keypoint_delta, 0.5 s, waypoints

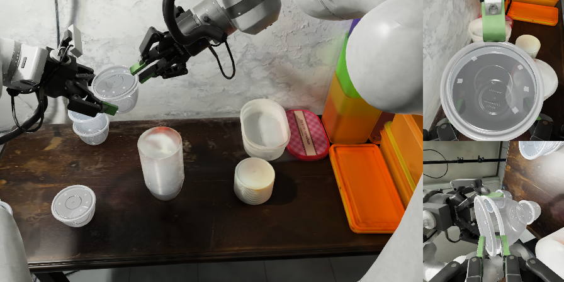R -153 489 640, -83 49 -28, 46 87 16, 24. L -221 547 620, 75 62 24, 31 -1 -95, 79. Camera 829, 0 74 67, 100 -1 0

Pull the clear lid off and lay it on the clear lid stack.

R485490497497494500501502501 L500500500490500532512500468
